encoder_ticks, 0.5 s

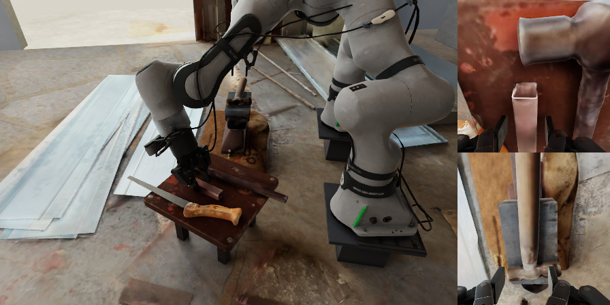R joints -9 -9 -5 -147 19 133 61, 420 -299 320, 0 25 -97, -100 -3 0, 54. L joints 111 -49 -111 -125 -38 112 48, 438 273 222, -38 15 -91, -36 -93 0, 47. Camera 240 900 829, 15 -78 -60, -98 -18 -1
1951,1949,1995,373,2260,3566,2745,54,3314,1495,790,628,1615,3321,2592,47

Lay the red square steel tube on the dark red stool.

1951,1949,1995,373,2260,3566,2745,55,3297,1534,869,730,1689,3195,2552,46
